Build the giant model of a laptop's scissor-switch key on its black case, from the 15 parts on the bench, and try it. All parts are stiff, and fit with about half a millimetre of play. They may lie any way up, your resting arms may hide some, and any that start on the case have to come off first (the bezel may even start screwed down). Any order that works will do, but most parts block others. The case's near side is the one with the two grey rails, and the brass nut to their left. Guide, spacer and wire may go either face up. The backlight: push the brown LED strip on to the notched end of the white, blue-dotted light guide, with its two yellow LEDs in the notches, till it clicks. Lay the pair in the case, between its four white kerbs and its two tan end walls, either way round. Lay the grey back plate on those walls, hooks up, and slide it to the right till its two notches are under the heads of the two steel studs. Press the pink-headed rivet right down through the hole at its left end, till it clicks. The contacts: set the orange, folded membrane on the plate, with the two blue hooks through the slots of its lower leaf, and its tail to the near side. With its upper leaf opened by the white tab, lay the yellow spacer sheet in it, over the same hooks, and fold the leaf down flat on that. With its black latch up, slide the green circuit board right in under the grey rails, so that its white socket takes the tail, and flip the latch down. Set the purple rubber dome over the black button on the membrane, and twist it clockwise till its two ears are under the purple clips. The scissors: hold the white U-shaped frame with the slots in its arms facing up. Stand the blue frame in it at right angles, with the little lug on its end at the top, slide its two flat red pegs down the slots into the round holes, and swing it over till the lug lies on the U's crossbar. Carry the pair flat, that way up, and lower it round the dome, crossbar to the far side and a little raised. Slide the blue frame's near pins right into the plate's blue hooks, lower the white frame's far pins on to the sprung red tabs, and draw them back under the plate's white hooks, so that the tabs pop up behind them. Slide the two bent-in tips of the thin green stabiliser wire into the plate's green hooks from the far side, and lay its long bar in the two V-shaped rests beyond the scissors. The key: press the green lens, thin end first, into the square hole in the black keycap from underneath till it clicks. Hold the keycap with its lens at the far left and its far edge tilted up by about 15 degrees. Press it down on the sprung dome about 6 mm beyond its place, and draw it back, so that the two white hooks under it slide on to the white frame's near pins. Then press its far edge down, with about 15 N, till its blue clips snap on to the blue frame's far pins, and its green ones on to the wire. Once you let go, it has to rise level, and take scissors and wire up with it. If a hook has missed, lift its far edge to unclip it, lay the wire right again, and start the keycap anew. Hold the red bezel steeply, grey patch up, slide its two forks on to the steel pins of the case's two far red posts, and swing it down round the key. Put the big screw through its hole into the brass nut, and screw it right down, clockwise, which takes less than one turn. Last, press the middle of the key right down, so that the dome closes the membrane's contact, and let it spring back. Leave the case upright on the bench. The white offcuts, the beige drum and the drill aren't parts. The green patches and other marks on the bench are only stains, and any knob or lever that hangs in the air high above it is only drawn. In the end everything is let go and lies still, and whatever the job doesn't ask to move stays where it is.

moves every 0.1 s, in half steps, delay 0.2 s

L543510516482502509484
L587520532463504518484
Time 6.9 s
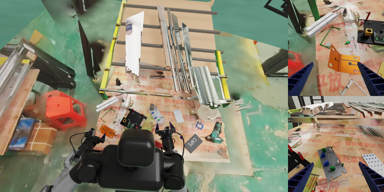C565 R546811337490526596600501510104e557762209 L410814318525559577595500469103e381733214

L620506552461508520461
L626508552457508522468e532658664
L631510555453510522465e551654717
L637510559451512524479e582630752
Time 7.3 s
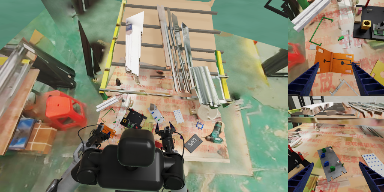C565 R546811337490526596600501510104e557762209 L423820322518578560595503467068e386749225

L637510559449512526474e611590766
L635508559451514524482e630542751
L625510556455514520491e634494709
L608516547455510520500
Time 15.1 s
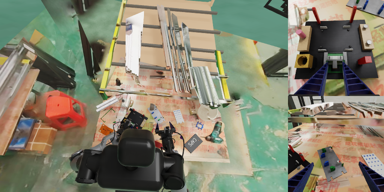C565 R546811337490526596600501510104e557762209 L474838337536571561586500448034e397770260

L493500486
L493500486
L493500488
L494500492
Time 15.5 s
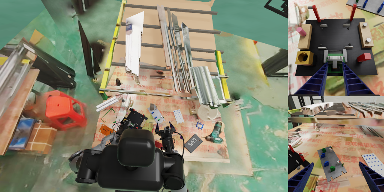C565 R546811337490526596600501510104e557762209 L473838335536571561586500448034e396769258

L496500492
L494498492
L494498492
L496498492
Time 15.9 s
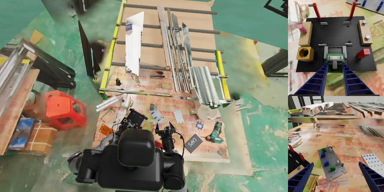C565 R546811337490526596600501510104e557762209 L472838334536571561586500448034e395769257

L496498494
L498488496
L498476496
L500476498
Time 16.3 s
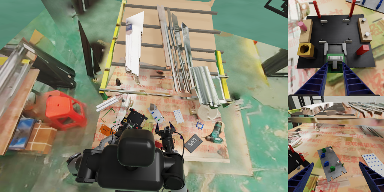C565 R546811337490526596600501510104e557762209 L471837332536571560586500448034e394768255

L500488500
L500496502
hold
hold
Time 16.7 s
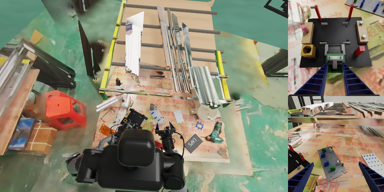C565 R546811337490526596600501510104e557762209 L471834331537571560585500448034e393767255

L492500492
L487500481
L485500475
L485498475500498500490
L485498475
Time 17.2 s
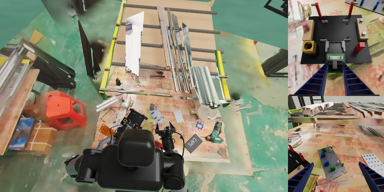C565 R546811337490526596600501510104e557762209 L469834329536571560585500448034e392766253

L487504477500498498490
L487510479
L485514477498498500490
L485512479
